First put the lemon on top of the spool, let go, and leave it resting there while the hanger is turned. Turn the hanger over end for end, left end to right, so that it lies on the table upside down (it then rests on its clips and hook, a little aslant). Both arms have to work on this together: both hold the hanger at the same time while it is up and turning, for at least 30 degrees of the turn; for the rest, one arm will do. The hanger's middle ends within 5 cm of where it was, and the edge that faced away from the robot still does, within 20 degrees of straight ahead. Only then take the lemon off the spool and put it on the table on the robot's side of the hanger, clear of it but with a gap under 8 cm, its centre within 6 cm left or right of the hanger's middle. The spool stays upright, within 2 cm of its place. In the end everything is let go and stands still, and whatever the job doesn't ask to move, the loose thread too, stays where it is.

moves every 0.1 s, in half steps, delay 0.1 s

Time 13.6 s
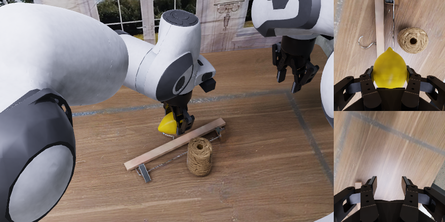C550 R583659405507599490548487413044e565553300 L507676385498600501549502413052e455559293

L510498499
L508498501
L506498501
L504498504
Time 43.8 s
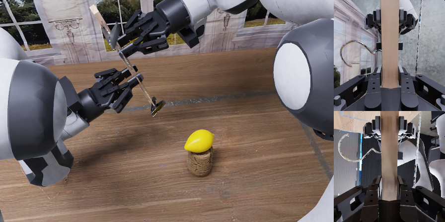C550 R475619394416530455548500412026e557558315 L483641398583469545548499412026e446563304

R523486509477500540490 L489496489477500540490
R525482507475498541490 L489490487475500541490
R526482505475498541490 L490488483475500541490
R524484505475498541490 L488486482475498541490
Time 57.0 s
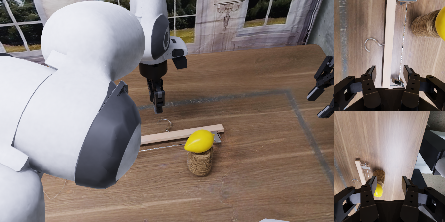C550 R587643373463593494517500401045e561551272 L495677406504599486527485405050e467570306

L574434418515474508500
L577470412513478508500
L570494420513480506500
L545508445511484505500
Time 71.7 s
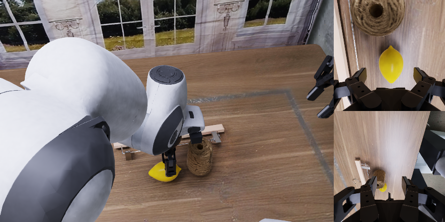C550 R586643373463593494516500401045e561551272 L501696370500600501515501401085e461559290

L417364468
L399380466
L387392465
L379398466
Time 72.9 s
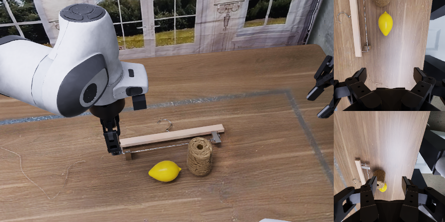C550 R586643373463593494516500401045e561551272 L472657361503600500517500401085e424552259

L481500506499500508500
L483500506499500506500
L487500507
L491498507
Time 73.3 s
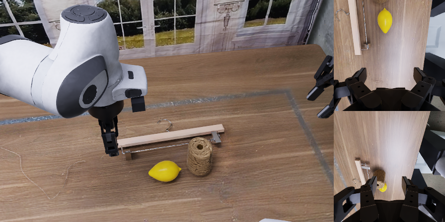C550 R586643373463593494516500401045e561551272 L470658361500600500516500401085e424552259

L495498507
L499498506
L501498506
L502500504
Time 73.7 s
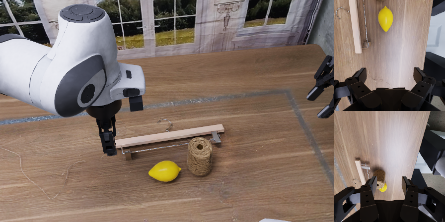C550 R586643373463593494516500401045e561551272 L469657361500600500516500401085e424552259

L502500504
hold
L502502502
L502504502
L502504502
hold
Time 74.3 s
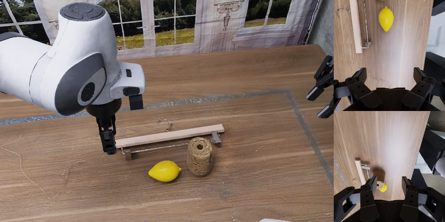C550 R586643373463593494516500401045e561551272 L469657361500600500516500401085e424552259

hold
hold
hold
hold
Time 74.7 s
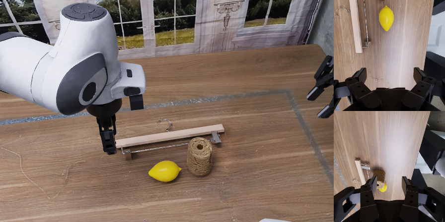C550 R586643373463593494516500401045e561551272 L469658362499600500517500401085e425552259

hold
hold
hold
hold
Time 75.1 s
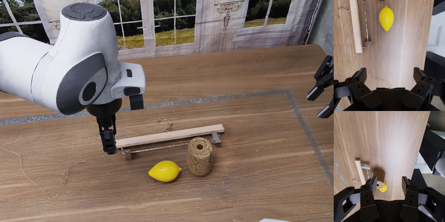C550 R586643373463593494516500401045e561551272 L469658362499600500517500401085e425552259

hold
hold
hold
hold
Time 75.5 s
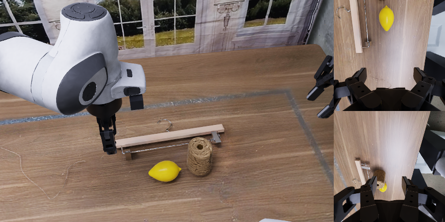C550 R586643373463593494516500401045e561551272 L469658362499600500517500401085e425552259

hold
hold
hold
hold
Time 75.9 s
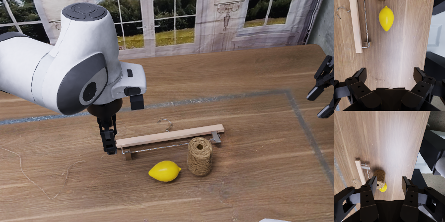C550 R586643373463593494516500401045e561551272 L469658362499600500517500401085e425552260

done
